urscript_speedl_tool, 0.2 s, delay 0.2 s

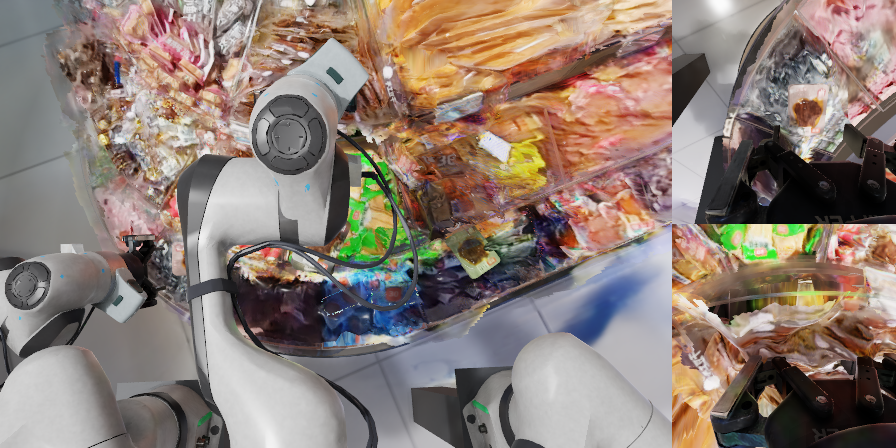R -43 687 409, 0 80 60, -100 1 -1, 65. L -366 1038 209, 22 94 26, -4 -26 96, 78. Camera 1852, 0 96 28, 100 0 0

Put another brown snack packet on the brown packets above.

speedl(in_tool([0.000, 0.000, 0.000, 0.00, 0.00, 0.00]), a=5) # right
rq_move(28) # right
speedl(in_tool([0.000, 0.000, 0.000, 0.00, 0.00, 0.00]), a=5) # left
rq_move(28) # left
